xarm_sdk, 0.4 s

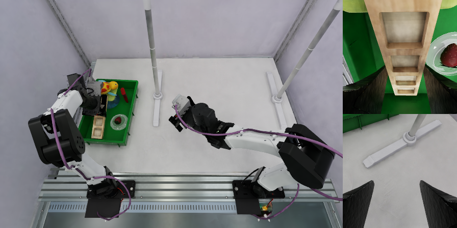R 293 20 145, 67 66 -33, 74 -64 23, 72. L 339 401 67, 38 -4 -92, -9 -100 1, 54. Camera -118 20 847, 50 3 -87, 0 -100 -4
right.set_servo_cartesian([292.7, 20.4, 144.6, 145.2, -66.7, 81.7])
right.set_gripper_position(718)
left.set_servo_cartesian([338.6, 401.1, 66.8, 179.7, -22.5, -4.9])
left.set_gripper_position(535)

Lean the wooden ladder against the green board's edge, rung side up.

right.set_servo_cartesian([292.7, 20.4, 144.5, 145.2, -66.6, 81.6])
right.set_gripper_position(722)
left.set_servo_cartesian([339.7, 402.1, 60.8, 179.8, -22.4, -4.9])
left.set_gripper_position(130)
